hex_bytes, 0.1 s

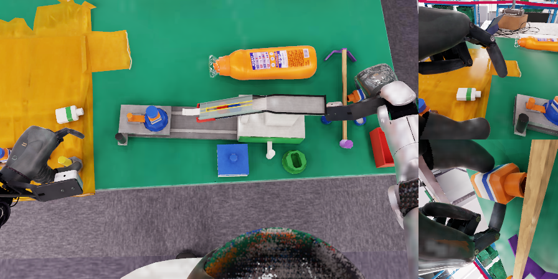R 427 970 374, 25 96 10, -27 -3 96, 28, tips 26 125 113, 34 127 152, 23 95 76, -2 102 77, -25 106 74. L -293 804 179, 57 79 22, -11 34 -93, 51, tips 49 -116 124, 49 -142 150, 20 -97 66, 0 -104 68, -17 -108 66. Camera 985, 0 97 24, 100 0 0

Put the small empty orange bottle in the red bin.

7E57FA7A6800800800C608008008008008008008008008008008008008008008008008008008008008007F8800800800800800800800800800800800800800800800
